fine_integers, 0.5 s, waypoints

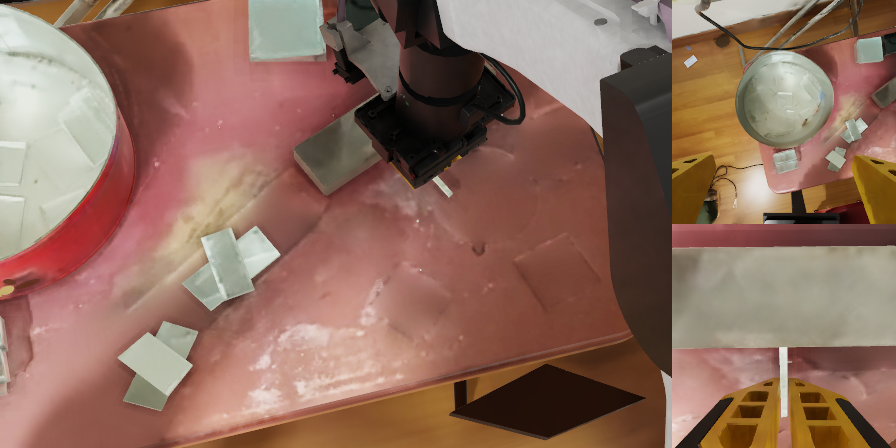R 354 -78 24, 0 -2 -100, 60 -80 2, 4. L 274 271 308, 47 0 -88, 0 -100 0, 94. Camera 0 0 701, 40 -1 -91, 0 -100 1
35404,-7797,2448,29587,9884,-152,386,27396,27098,30772,-30477,71,-7615,9400

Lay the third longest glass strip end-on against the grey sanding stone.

35300,-7682,1439,29734,10036,-193,4,27397,27099,30784,-30475,73,-7622,9400
